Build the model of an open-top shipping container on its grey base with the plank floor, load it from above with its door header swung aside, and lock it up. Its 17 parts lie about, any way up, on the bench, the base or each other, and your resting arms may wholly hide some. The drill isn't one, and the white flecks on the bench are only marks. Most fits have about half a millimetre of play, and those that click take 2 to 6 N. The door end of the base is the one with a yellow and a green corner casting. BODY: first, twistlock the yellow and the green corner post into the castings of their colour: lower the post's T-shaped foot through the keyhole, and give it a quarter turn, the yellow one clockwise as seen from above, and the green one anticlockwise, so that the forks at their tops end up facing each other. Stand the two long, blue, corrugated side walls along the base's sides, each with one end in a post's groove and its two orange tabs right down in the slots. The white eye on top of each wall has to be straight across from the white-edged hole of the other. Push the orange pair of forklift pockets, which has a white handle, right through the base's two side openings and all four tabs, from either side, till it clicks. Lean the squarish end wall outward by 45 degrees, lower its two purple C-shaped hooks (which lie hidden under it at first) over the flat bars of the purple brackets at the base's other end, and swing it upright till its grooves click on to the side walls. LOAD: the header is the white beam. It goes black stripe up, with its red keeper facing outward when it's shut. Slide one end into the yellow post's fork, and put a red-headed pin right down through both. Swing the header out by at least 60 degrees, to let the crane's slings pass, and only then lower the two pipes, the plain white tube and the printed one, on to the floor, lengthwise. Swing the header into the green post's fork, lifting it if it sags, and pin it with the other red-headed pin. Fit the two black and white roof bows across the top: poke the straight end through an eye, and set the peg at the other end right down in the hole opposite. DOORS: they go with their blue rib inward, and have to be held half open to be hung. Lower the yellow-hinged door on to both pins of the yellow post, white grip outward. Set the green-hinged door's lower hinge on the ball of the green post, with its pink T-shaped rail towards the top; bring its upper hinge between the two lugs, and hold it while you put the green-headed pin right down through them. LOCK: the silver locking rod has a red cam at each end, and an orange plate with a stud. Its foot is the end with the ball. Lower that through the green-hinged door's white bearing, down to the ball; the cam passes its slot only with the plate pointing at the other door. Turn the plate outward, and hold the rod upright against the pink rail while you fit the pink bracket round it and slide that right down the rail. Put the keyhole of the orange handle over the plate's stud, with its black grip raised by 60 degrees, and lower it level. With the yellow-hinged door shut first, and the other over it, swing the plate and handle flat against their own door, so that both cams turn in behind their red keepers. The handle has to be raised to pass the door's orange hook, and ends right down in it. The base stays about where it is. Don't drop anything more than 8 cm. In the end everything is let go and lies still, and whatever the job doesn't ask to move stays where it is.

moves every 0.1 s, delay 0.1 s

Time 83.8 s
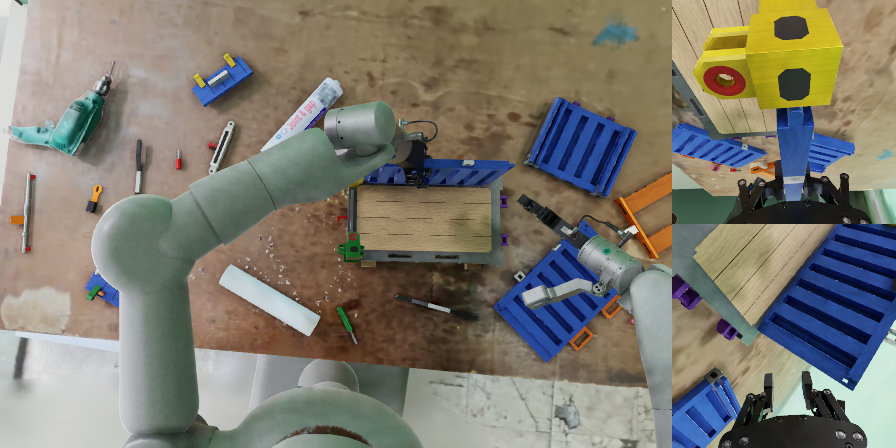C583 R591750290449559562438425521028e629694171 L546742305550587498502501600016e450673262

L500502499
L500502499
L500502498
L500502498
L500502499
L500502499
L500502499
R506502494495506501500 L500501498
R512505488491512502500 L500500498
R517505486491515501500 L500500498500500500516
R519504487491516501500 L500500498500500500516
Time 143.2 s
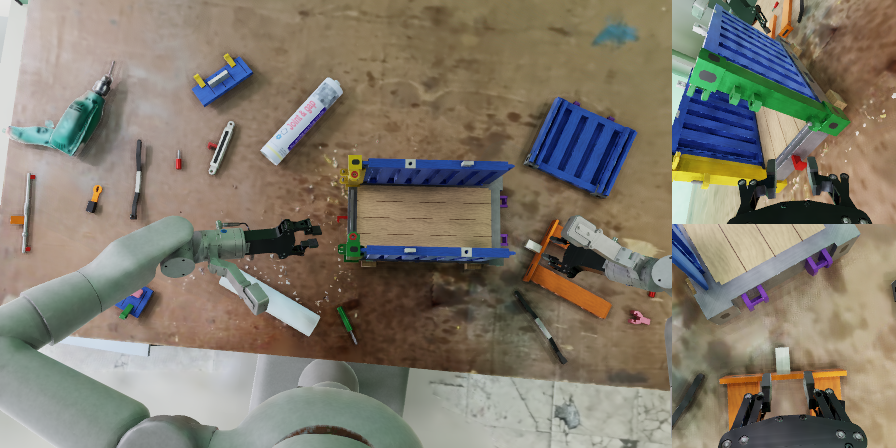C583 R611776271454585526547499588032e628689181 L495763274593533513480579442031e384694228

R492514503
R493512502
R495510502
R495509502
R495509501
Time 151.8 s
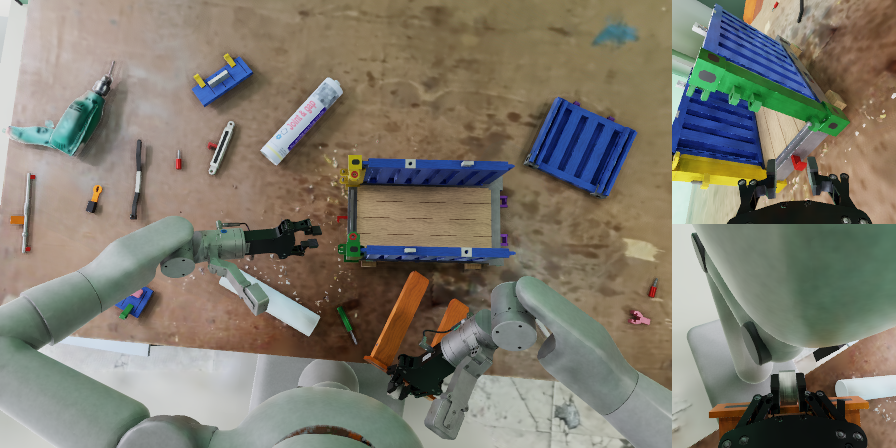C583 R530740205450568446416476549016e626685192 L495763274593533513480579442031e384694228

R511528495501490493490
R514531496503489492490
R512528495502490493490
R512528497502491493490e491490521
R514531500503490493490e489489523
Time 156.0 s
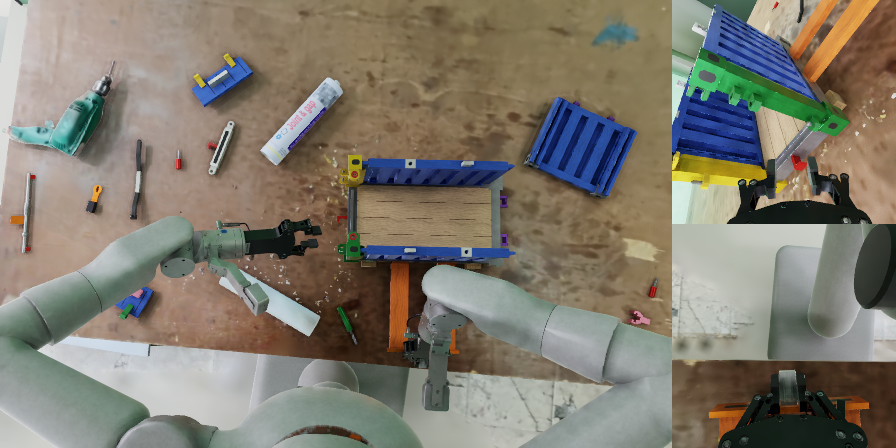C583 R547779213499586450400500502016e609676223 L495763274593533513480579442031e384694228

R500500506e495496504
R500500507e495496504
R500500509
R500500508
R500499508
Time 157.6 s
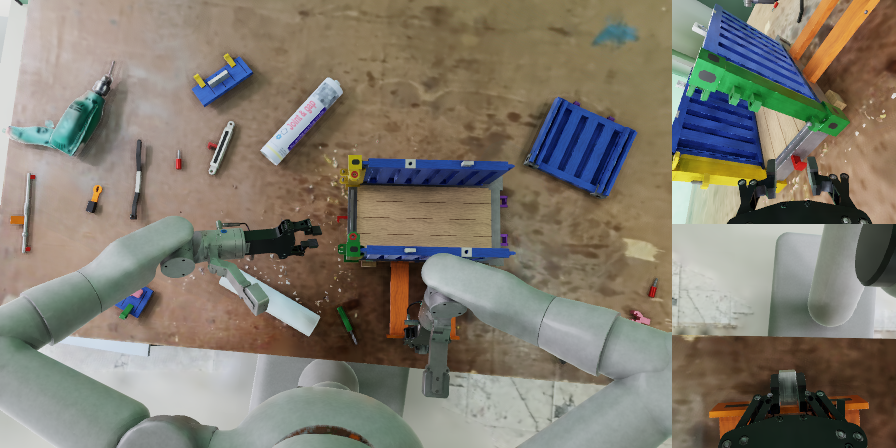C583 R547779220500589454400500501016e607675224 L495763274593533513480579442031e384694228

R500499508506500500490
R499499508506500500490
R499499508506500500490
R500499508507500500490
R500499509507500500490
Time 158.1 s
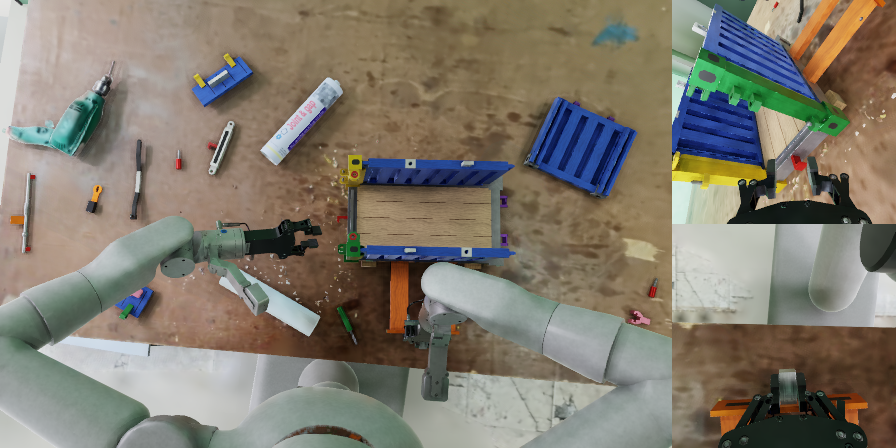C583 R547780223501593464400501501016e609674222 L495763274593533513480579442031e384694228

R499499508506500500490
R499499509506501500490
R499499509507501501490
R500499509507500501490
R500499508506500500490
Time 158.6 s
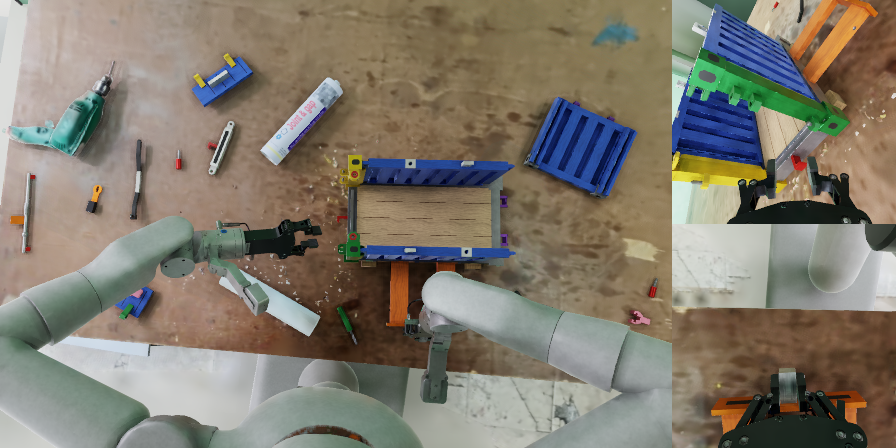C583 R547780226500596473400500501016e610673220 L495763274593533513480579442031e384694228

R500499508506500500490
R500499509506500500490
R500499509506500500490
R500499509505500500490
R499499508505501500490
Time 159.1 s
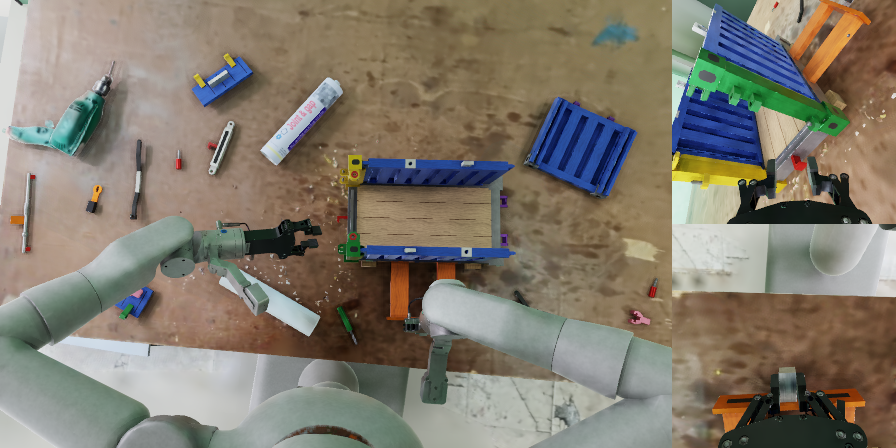C583 R547780229501598482400501501016e612673218 L495763274593533513480579442031e384694228

R499499509505501500490e505504496
R500499508504500501490e505505496
R500499508504500501490
R500499507504500500490
R500499508504500500490
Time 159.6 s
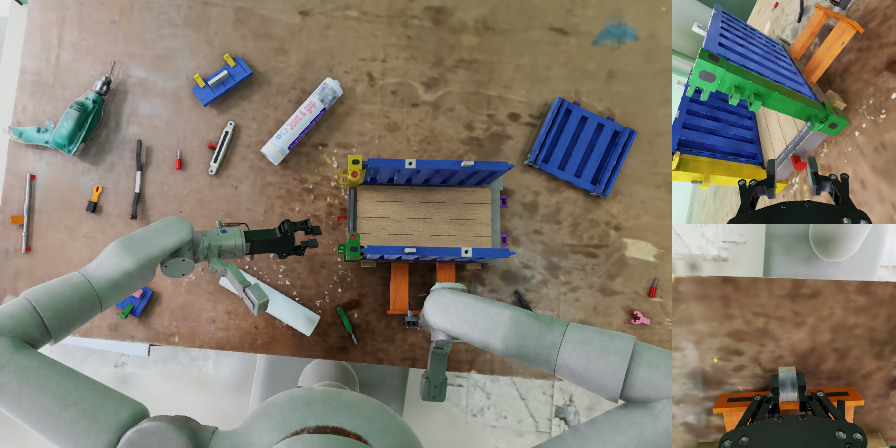C583 R547779232500599488400501501016e613673217 L495763274593533513480579442031e384694228

R500499509505500500490
R500499509505501500490
R499499508505501500490
R500499509505500500490
R500499509504500500490
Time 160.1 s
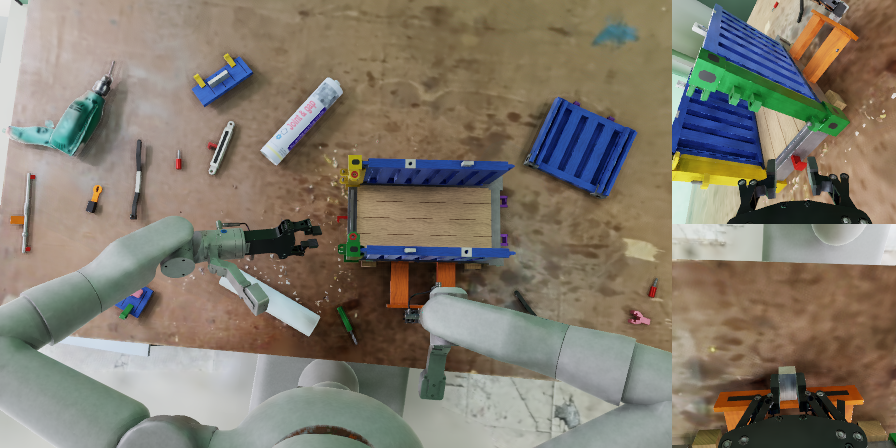C583 R547780235501600495400501501016e613674216 L495763274593533512480579442031e384694228

R500499509504500500490
R500499509505500500490e504505497
R500499509505500500490e504505496
R499500507504501501490
R500500507504501501490
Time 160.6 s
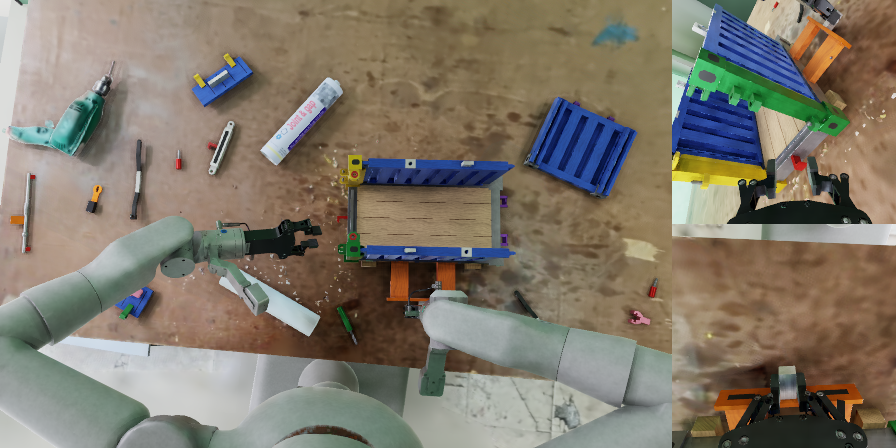C583 R547780239501600502400501501016e614675216 L495763274593533512480579442031e384694228

R500499508505500500490
R500499508505500500490
R500500507505500500490
R500500508505500500490
R500499508504500500490
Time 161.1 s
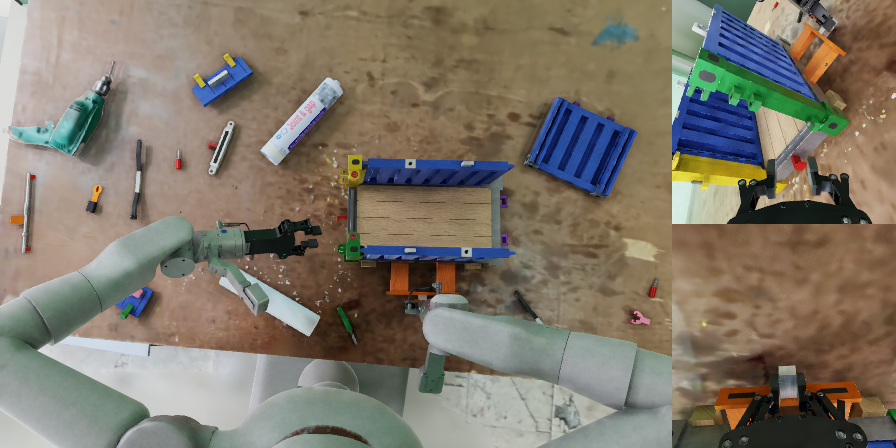C583 R547780242501600509400501501016e614675215 L495763274593533512480579442031e384694228

R500499510505501500490
R500499512506501501490
R500500500500500500490
R500500500500500500490
hold
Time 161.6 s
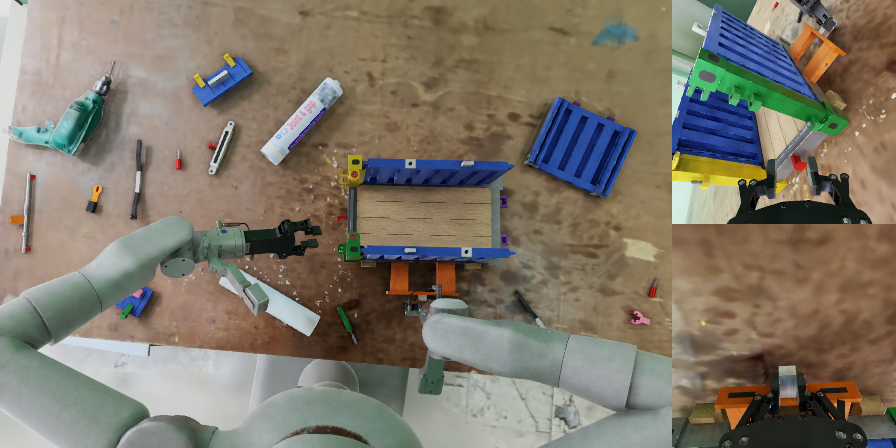C583 R547780242501599511400501500016e615675215 L495763274593533512480579442031e384694228

hold
hold
hold
R500499504502500500490
R501498506503500500490
R501498507503500500490
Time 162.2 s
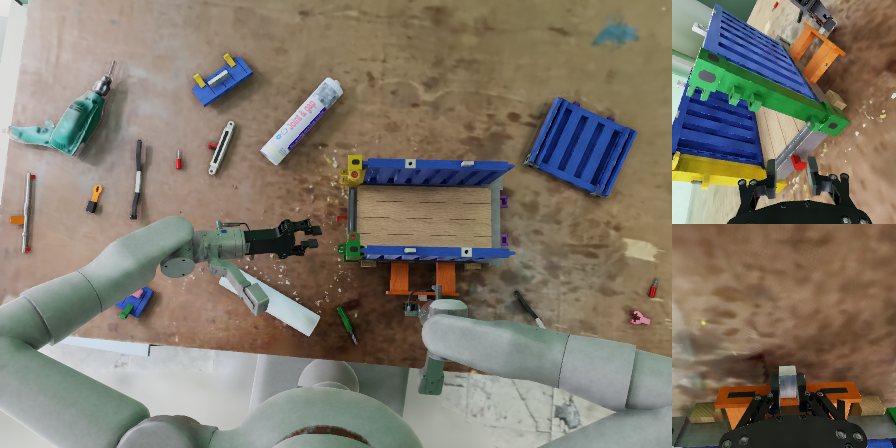C583 R547779242501599513400501500016e615675215 L495763274593533512480579442031e384694228

R501498510505500500490
R500499509506501500490
R500499506504501500490
R500500504504500500490
R500500506505500500490e504507496
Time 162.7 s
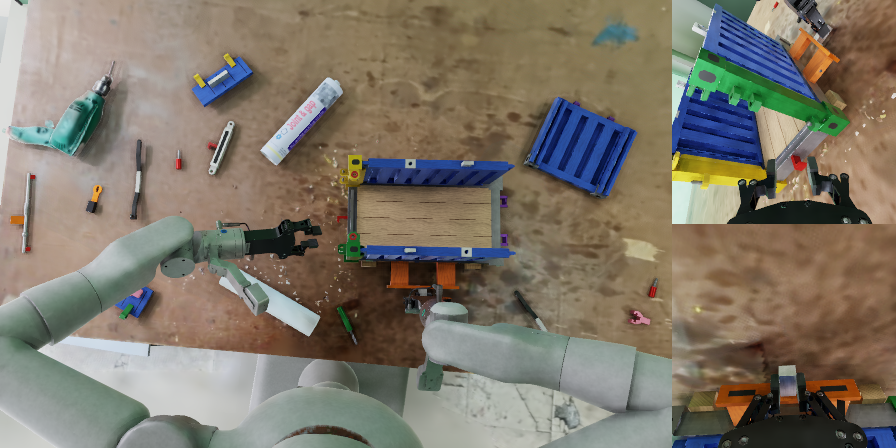C583 R548779246501598521400501500016e615676214 L495763274593533512480579442031e384694228

R500500504504500500490e504508496
R500499506504500501490
R500499507505500501490
R500499507504501500490
R500499505504501500490
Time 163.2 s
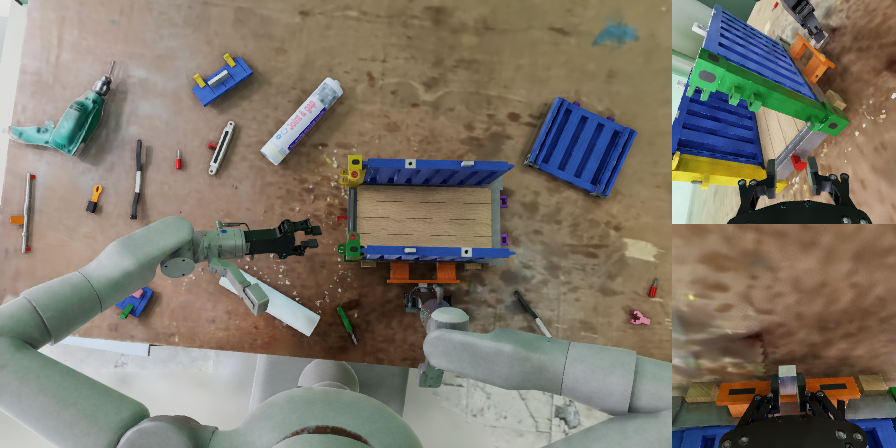C583 R548779248501596527400501500016e617679213 L495763274593533512480579442031e384694228

R500500508504500500490
R500500505
Re504513496
Re504512497
hold
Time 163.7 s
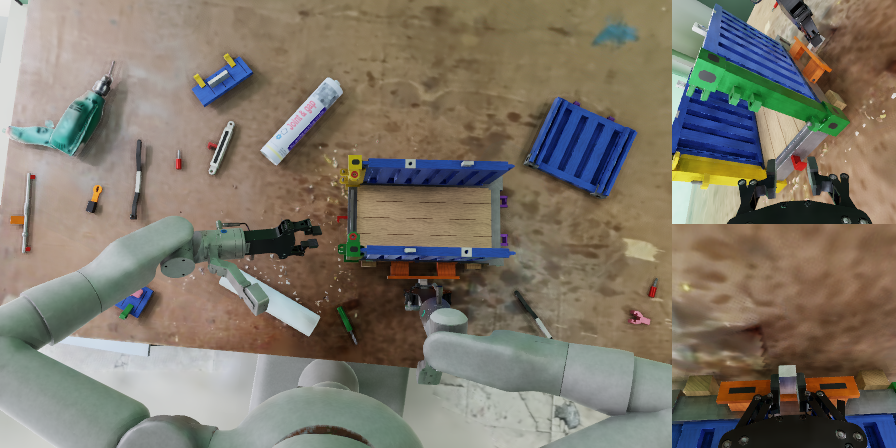C583 R548779250501595530400501500016e618682212 L495763274593533512480579442031e384694228

hold
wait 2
R500500501500501500490
R499499501499502500490
R500499503
R500500504e495491506
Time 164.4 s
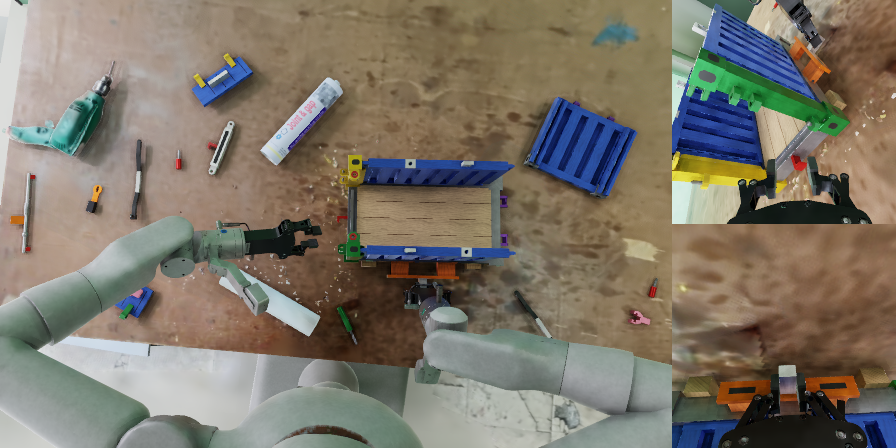C583 R547779250501596529400501501016e618683212 L495763274593533512480579442031e384694228

R500500506e495489506
R501499507
R500500500
R500500500500500500490
hold
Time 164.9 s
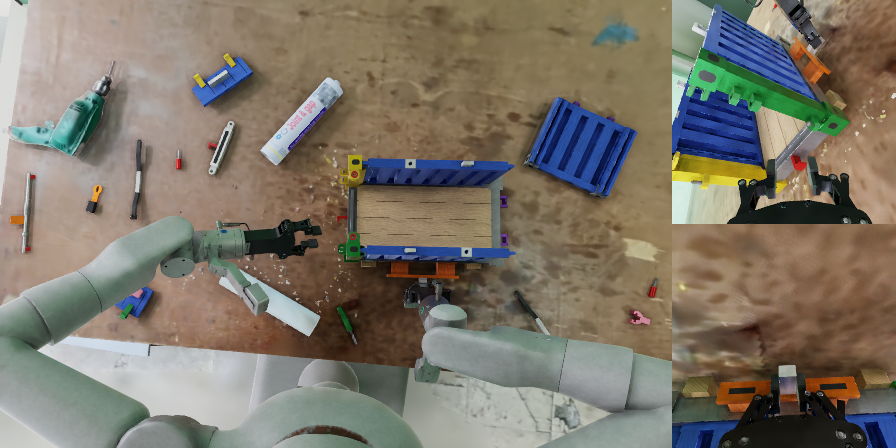C583 R547779251501596529400501501016e617681213 L495763274593533512480579442031e384694228

hold
hold
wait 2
R500499501498500500490
R500499503
R500499506
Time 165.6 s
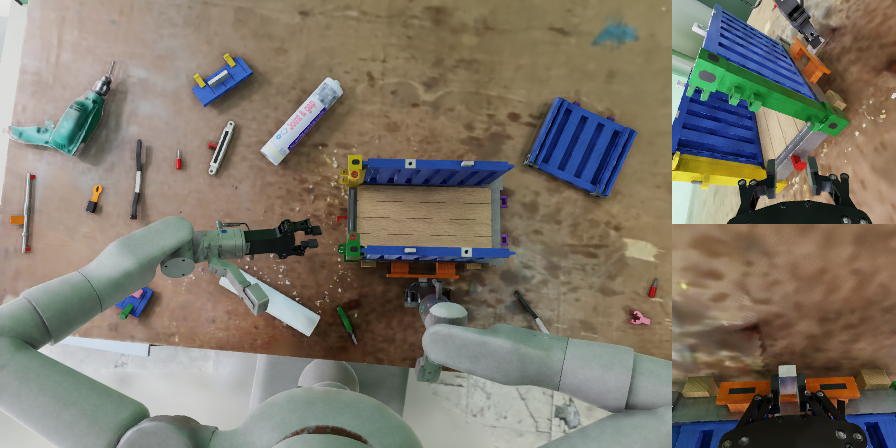C583 R547779251501596527400501500016e616680214 L495763274593533512480579442031e384694228

R500499507e495493505
R500499507e495492505
R500499507
R500499508
R500499509
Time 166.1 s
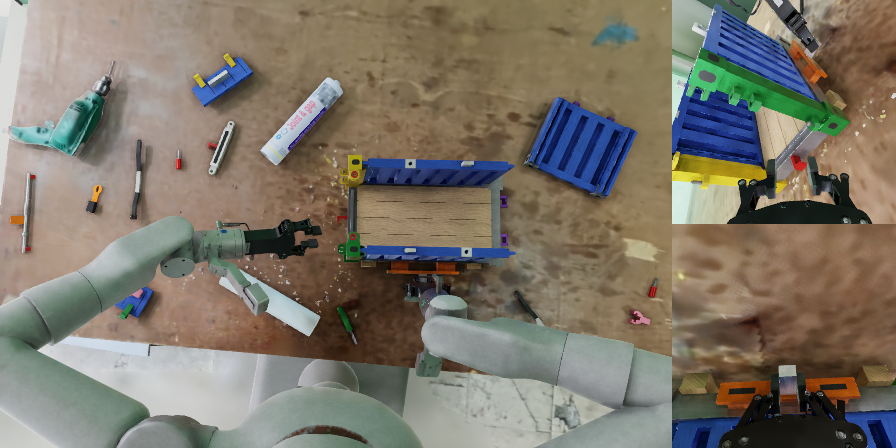C583 R547779253501597526400501500016e615679215 L495763274593533512480579442031e384694228

R500499511
R500500500500500500490
hold
hold
hold
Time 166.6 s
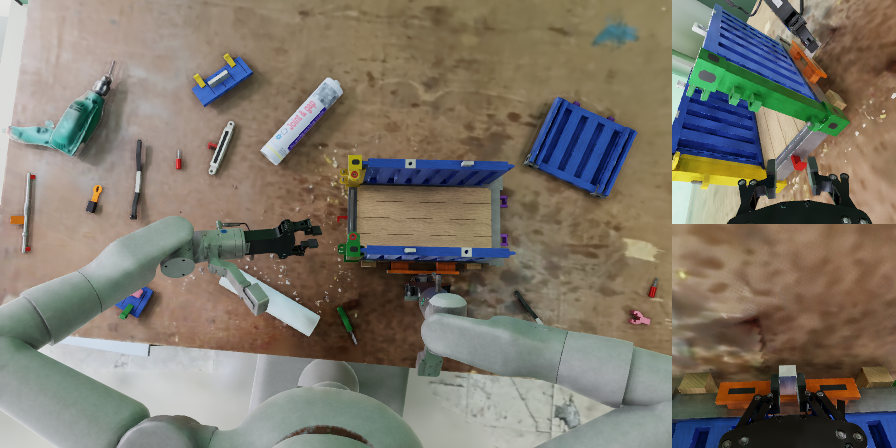C583 R547779253502597525400502500016e615678215 L495763274593533512480579442031e384694228

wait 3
R500499502
R500499503
R500499505
R500500507
R500500508
R500500500500500500490
hold
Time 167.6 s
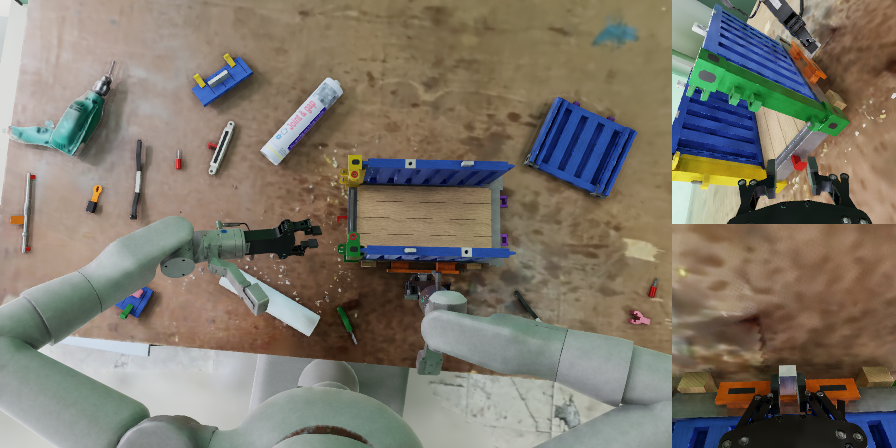C583 R547779253502597524400502499016e615678215 L495763274593533512480579442031e384694228

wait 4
R500500501
hold
hold
R500500503
R500500505
R500500507
R500500500
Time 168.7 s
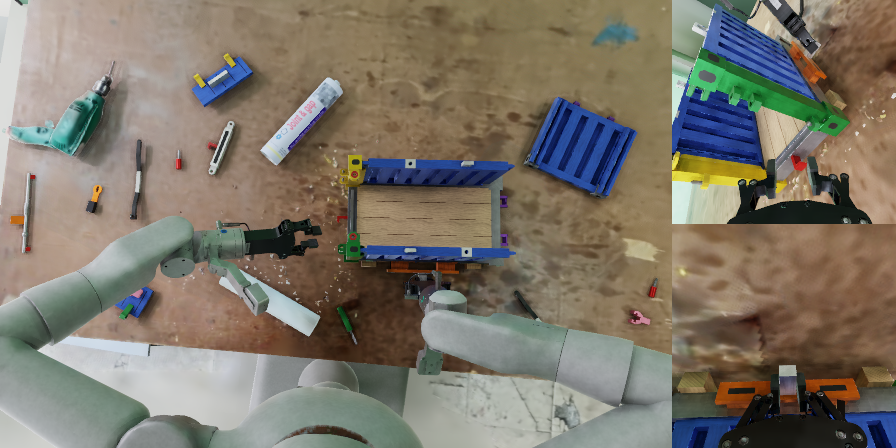C583 R547779253501597524400502499016e615678215 L495763274593533512480579442031e384694228

R500500500500500500490
hold
hold
hold
hold
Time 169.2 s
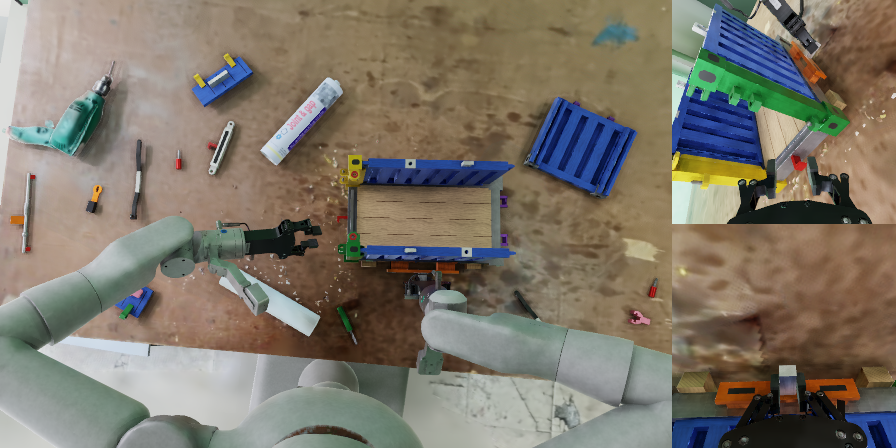C583 R547779253501597524400502499016e615678215 L495763274593533512480579442031e384694228

R500500498
R500500496
R500499496
R499499496
R499499497
R499499497
R499499498
R499499498
R499499498
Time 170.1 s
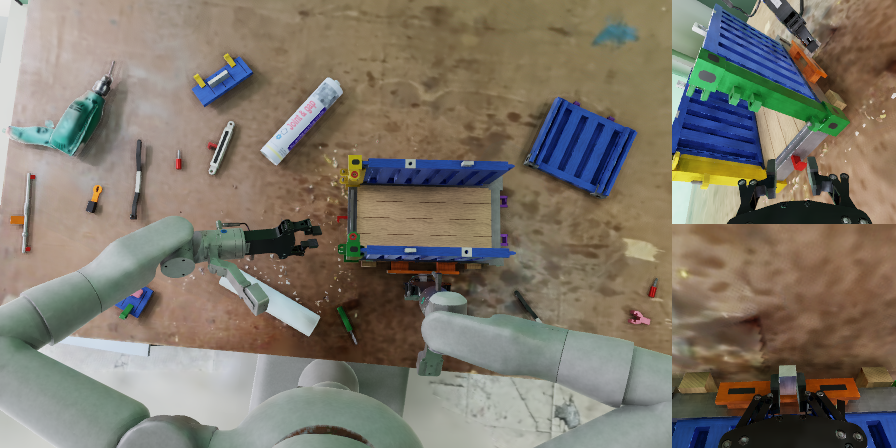C583 R547779253502597524400502499016e615678215 L495763274593533512480579442031e384694228

hold
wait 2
R499500499501500500490
R498500498502501500490
R499500501
R499500503
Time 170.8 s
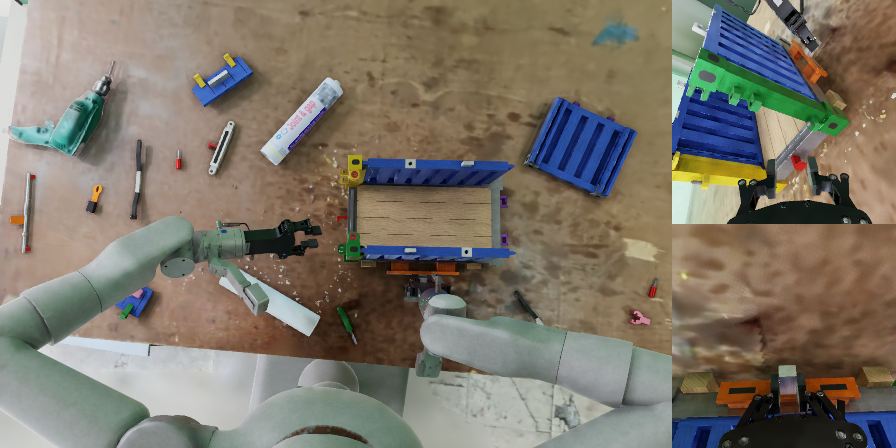C583 R548779252502597526400502500016e615678215 L495763274593533512480579442031e384694228

R499500505
R499500507
R499500509
R500500500500500500490
R500500500
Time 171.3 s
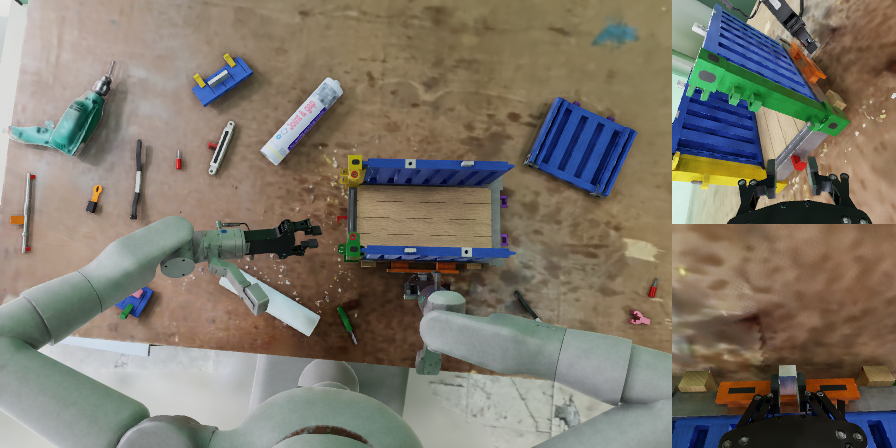C583 R547779253502597525400503500016e614678216 L495763274593533512480579442031e384694228

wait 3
R500500498
R500500496
R500501496
R499501496501500500490
R499501496
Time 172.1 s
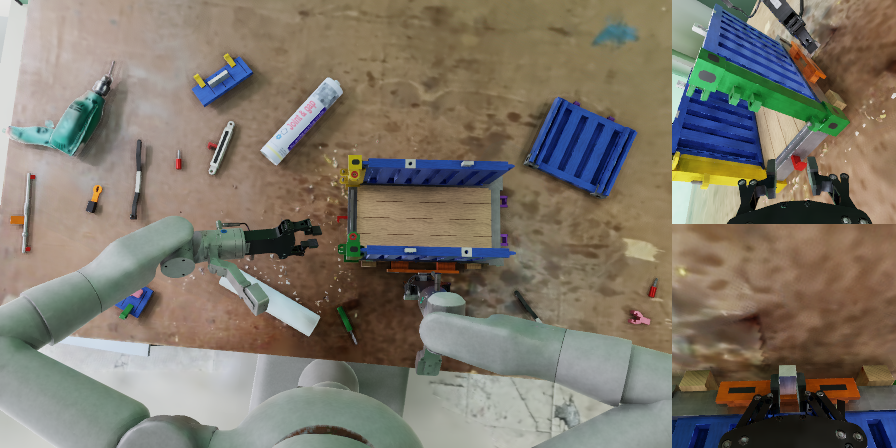C583 R547779253503597526400503500016e615678216 L495763274593533512480579442031e384694228

R499501496
R499501497
R499501497
R499501496
R499501496
R499501497
R500501497
R499501494
R499501492
R499502494
R499502499
